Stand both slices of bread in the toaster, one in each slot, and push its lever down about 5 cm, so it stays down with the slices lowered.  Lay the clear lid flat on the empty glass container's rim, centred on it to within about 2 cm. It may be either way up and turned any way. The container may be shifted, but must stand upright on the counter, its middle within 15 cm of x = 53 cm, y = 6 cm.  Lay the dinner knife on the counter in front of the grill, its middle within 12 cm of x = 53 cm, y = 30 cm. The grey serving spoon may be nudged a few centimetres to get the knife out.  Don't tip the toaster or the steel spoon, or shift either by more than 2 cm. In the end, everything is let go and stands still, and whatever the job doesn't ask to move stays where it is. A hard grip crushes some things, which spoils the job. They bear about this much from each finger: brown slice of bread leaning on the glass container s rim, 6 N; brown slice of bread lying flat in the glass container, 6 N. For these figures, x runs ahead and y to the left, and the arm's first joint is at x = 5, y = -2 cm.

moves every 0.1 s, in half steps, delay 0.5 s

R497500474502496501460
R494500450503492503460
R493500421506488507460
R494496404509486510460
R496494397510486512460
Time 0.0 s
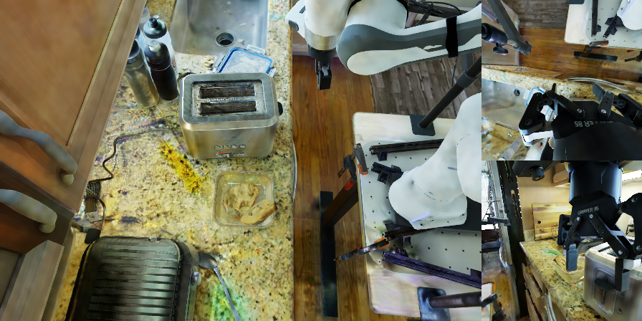C562 R557658400518596523505522403088e649559336

R496494397510484514470
R497494399508484514479
R497496401508486514490
R497496399506486515500
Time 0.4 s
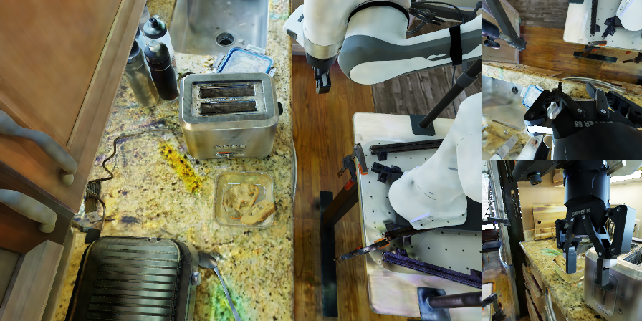C562 R555658392517595525511524403054e652560334

R496498397506486513500
R494498398506486513500
R492502398506486513500
R489506399506486513500
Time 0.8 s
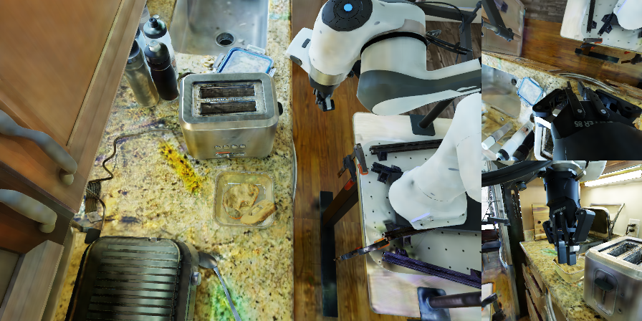C562 R554658379511595530518528406024e659562332

R488508404506486513500
R482514405506484513500
R478518406506484513500
R477520409506484513500
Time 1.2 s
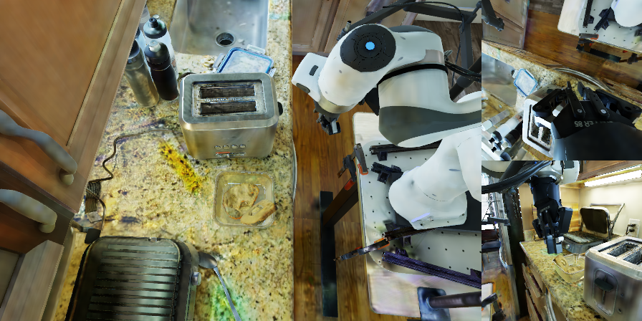C562 R553658365505594535524533409024e665564332

R473526410505486511500
R469530409505486511500
R463536413505486509500
R461540411507484509500
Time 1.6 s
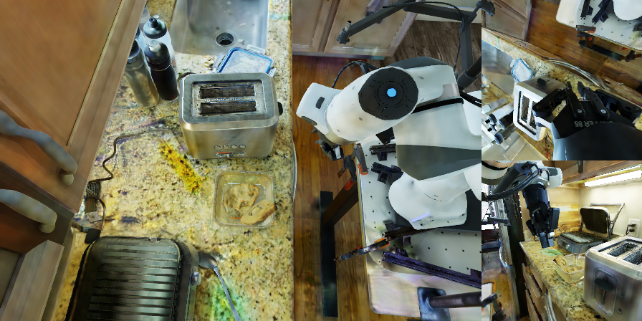C562 R550659351497592539531538413024e668565332

R457540414507484509500
R454538415508484508500
R451536414508484508500
R449534413509482510500
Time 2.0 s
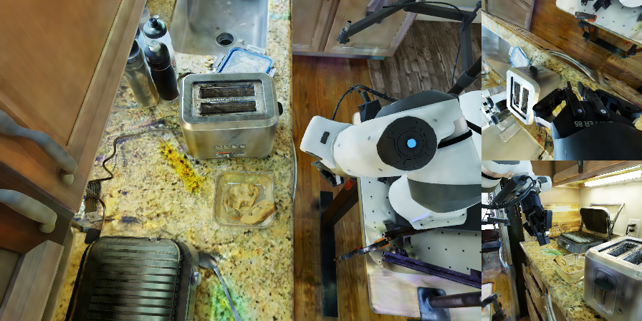C562 R547662338488590542536543417024e666565331

R451528422508486508500
R455528427506486507500
R458524437506488507500
R458520445504490505500
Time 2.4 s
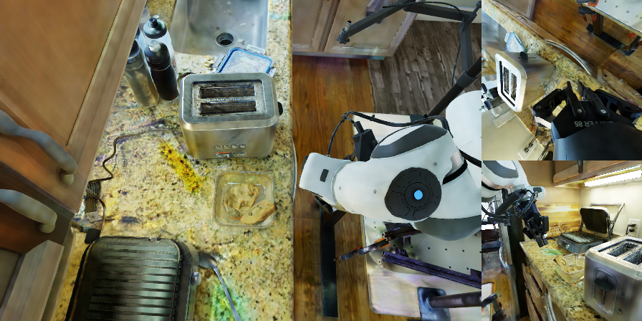C562 R542668325480588543541548422024e660562329

R466514462503494503500
R468510467503496503500
R469508471501496504500
R472508473502496506500
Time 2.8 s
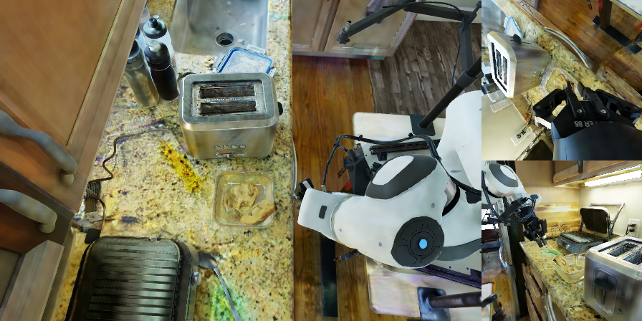C562 R537673313472585545547553429024e651560327

R474508474
R477506477501498504500
R478506479501498504500
R476504480
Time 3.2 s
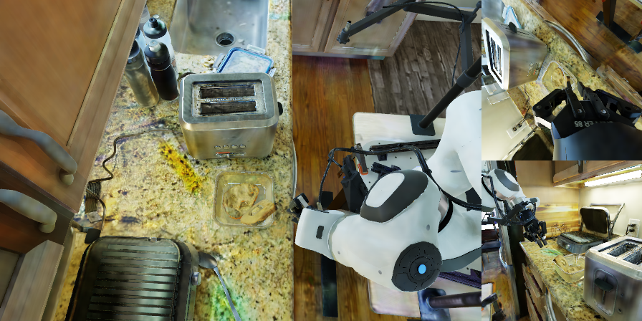C562 R535675308470584546548555432024e646559326

R476506480501496504500
R479504485
R482502488
R484500494
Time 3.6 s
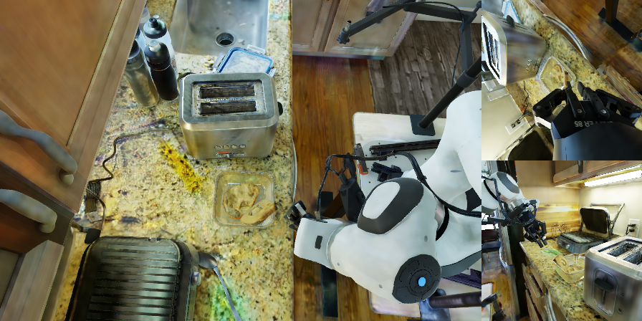C562 R533676305468583546549556433024e642559325

R484498494
R484496496
R486496496
R488498495
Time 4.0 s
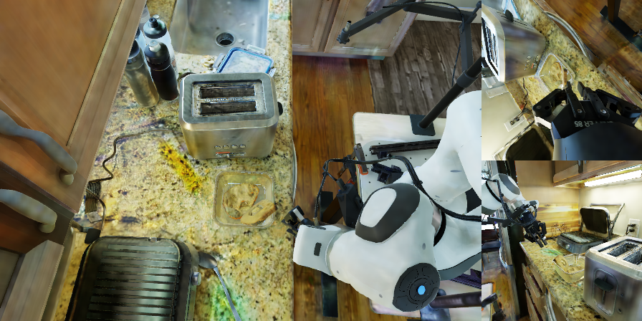C562 R532677303467582546550557435024e640559324

R493500496
R496500499
R498500501
R500500500
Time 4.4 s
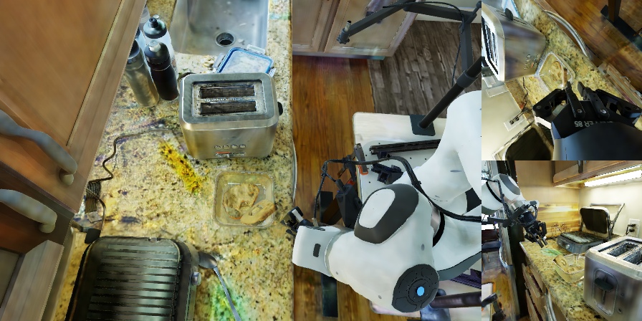C562 R531677303466582546550557435024e639559324

hold
hold
R489514511
R477528523
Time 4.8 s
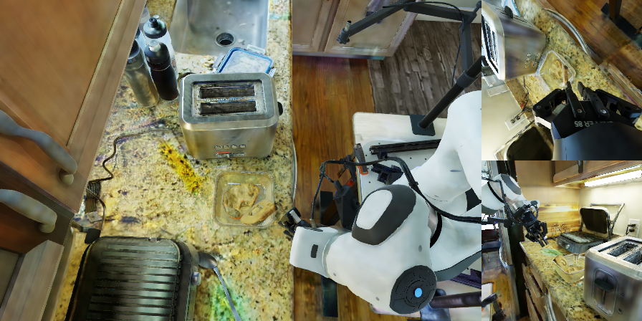C562 R530677302466582545549557434024e638559324

R465548537500496500500
R460560542
R470552533
R475550530
R477540523499498496500
R475536522
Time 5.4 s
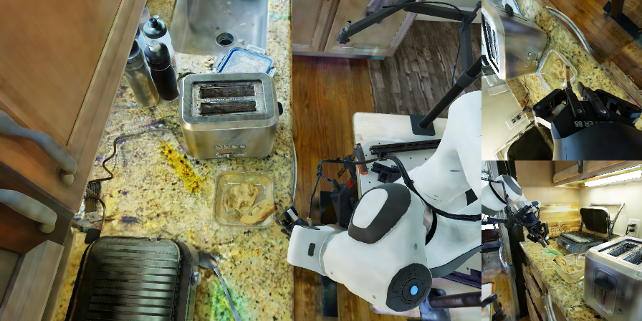C562 R528678304464581546549558435024e636559324

R481526516
R485524513
R487522512
R489520511
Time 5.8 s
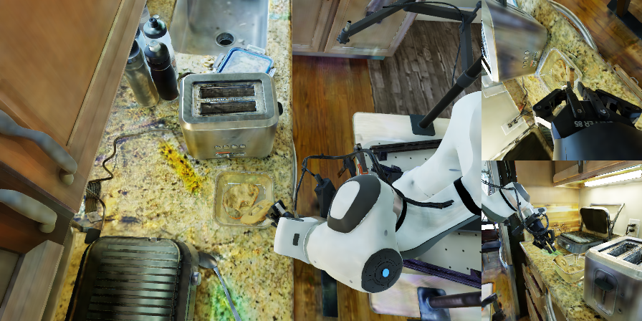C562 R523686309464581545550558436024e627559325

R489520513
R489518513
R489516513
R491516511
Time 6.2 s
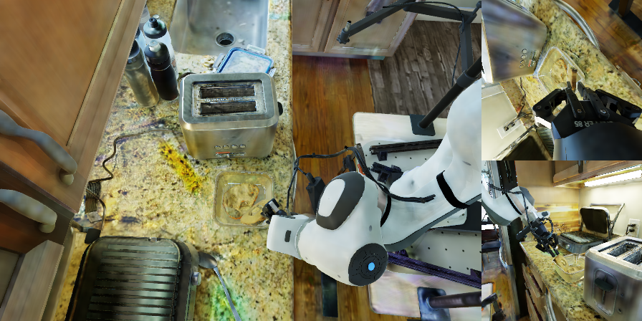C562 R521690312464582545551558437024e622559326

R493514510
R494510508
R495506505
R497504505
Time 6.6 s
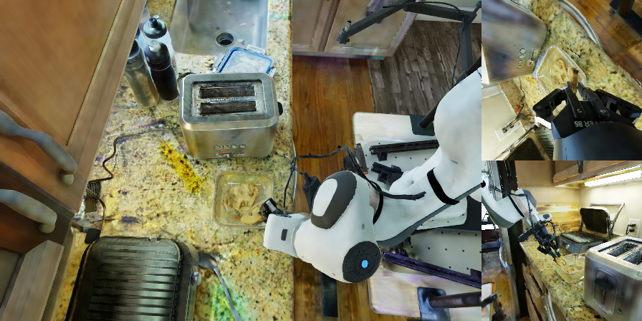C562 R519692313464582545551558437024e618560327

R499504504
R501504504
R501504504
hold
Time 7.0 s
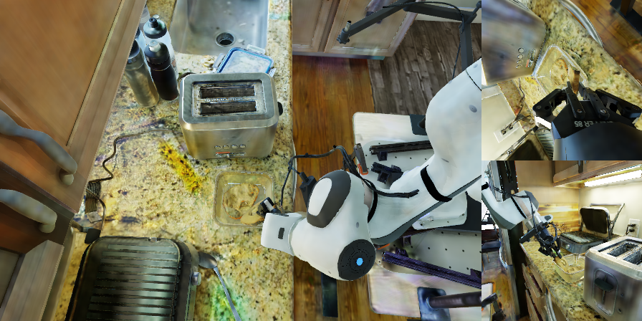C562 R518694314464582545551558436024e616560327

hold
hold
hold
hold
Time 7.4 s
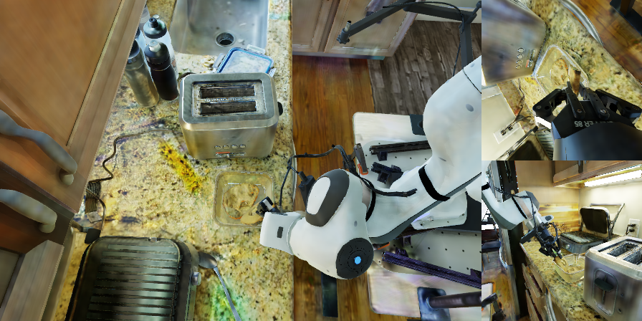C562 R518694314465582545551557436024e615560328

hold
hold
hold
hold
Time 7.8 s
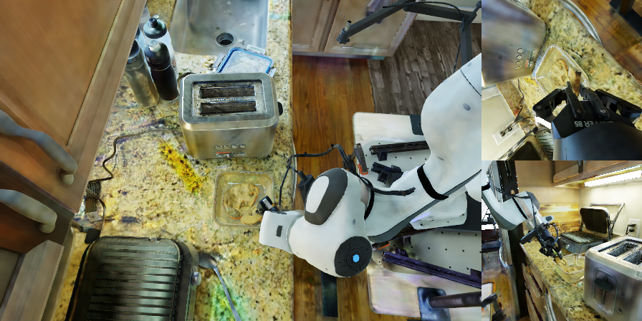C562 R518695315465582545551557436024e615561328

hold
R502498501501500502484
R502498501501500502484
R502498501501500502488
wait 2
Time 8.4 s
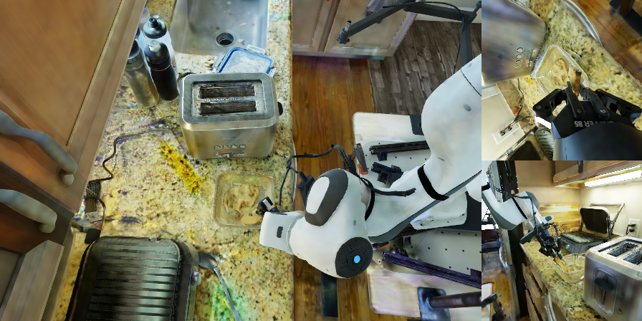C562 R518695314465582545552557436024e615561328

hold
hold
hold
hold
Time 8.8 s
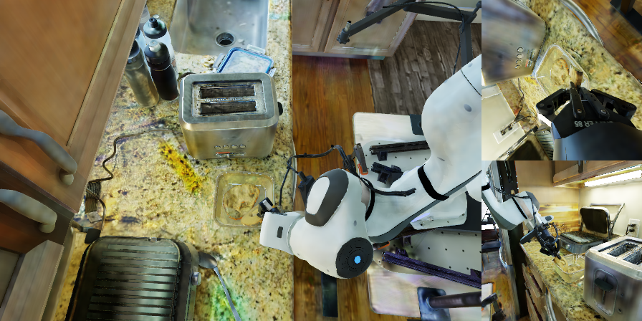C562 R518694314464582545551557436008e615561328

hold
hold
hold
hold
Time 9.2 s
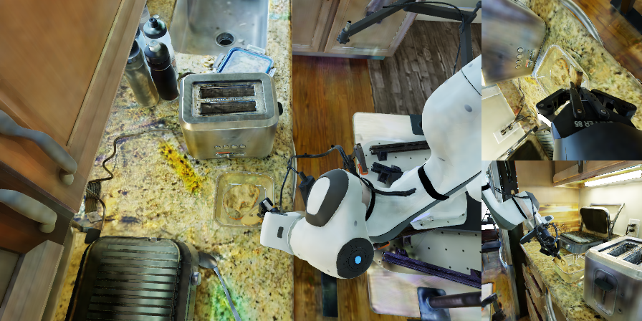C562 R518694314464582545551557436008e615560328

R501480496493500496500
R504458493487500491500
R505428496482502486500
R505404505481504484500
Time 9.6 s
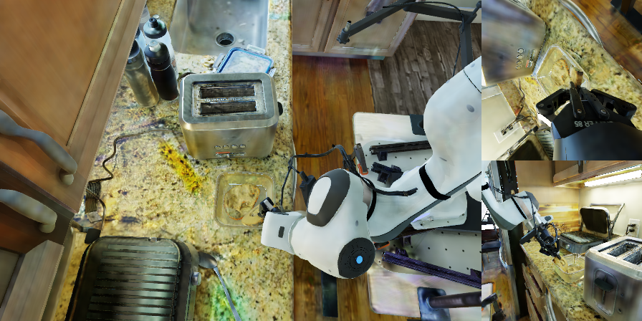C562 R518694314464582545551558436008e616560328

R500382523480508487500
R498372536480514489500
R495368557480520487500
R493368571479522485500
R483376581479522485500
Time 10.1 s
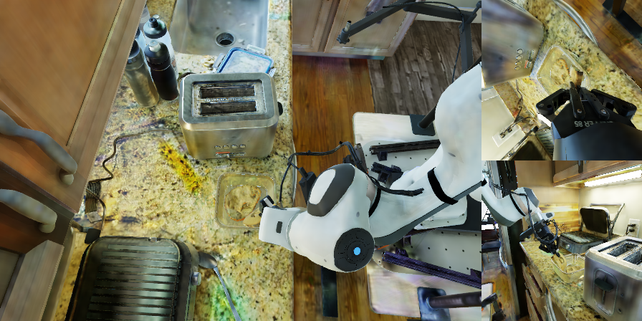C562 R519688313470587539552550430008e623559327

R479386589477522484500
R473400597479522483500
R469412604479520483500
R464418610479520483500
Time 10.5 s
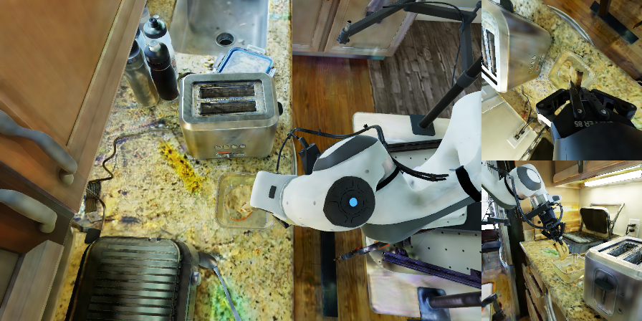C562 R518672319475591533547541422008e635558327

R463422612477518484500
R461438604479516483500
R460452594481512484500
R458466582483510484500
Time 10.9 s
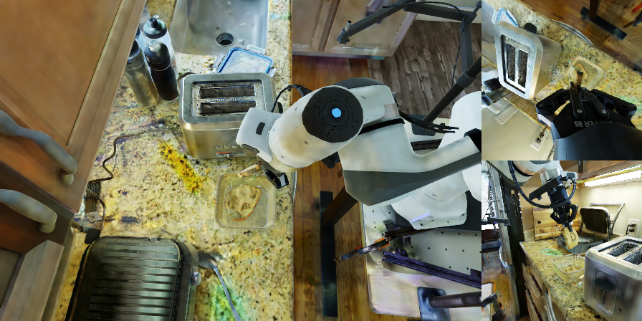C562 R515653336482595526536531412008e640558330

R460480580484508486500
R458490582484508486500
R458494587484506488500
R458500588484506488500
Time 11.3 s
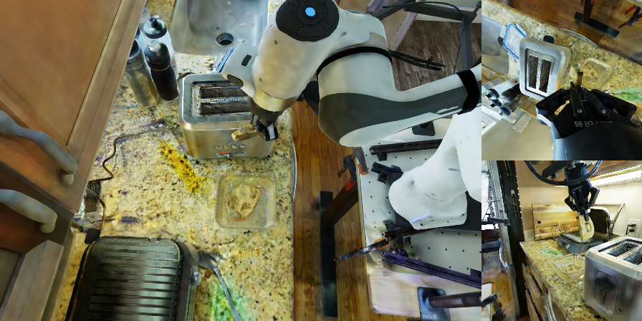C562 R512642352487597521528524407008e638558332

R459502590484506488500
R460504582484504488500
R461504577485504490500
R463504568487502489500
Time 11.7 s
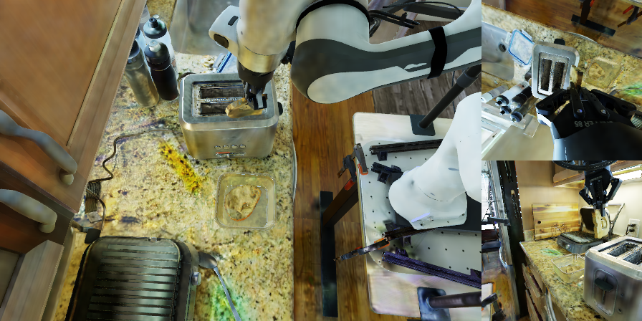C562 R507638367491598516521518404008e630558335

R467504559487502491500
R471504539489500491500
R475504530490498493500
R478504525490498493500
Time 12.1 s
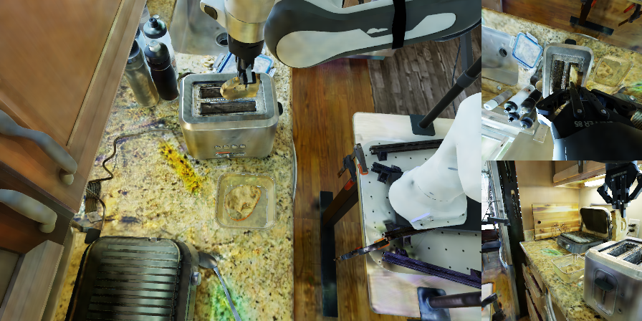C562 R504638379494599513517514402008e624559338

R480502524490498493500
R482502526490498493500
R484504523490498493500
R483504521490498494500
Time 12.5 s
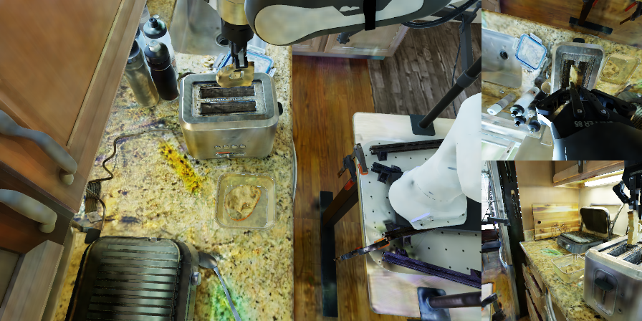C562 R501639388496599511514511402008e617560341

R483504519490498494500
R484504519490498494500
R485504514490496494500
R488504508490496494500
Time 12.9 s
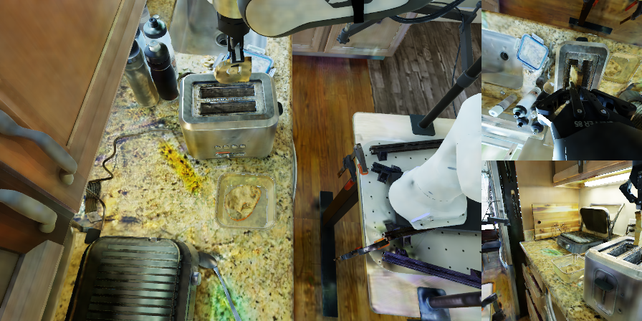C562 R500638392497599510513510401008e614561343

R488504503492496494500
R490504501492496494500
R492504500492494494500
R492504500492494494500
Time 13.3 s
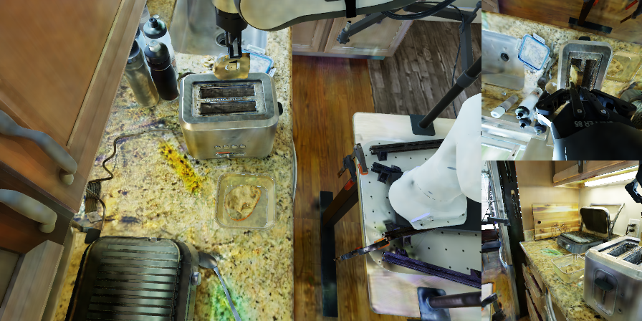C562 R499638394497600509511509401008e612561344

R490504503493496496500
R490502503
R493500504
hold
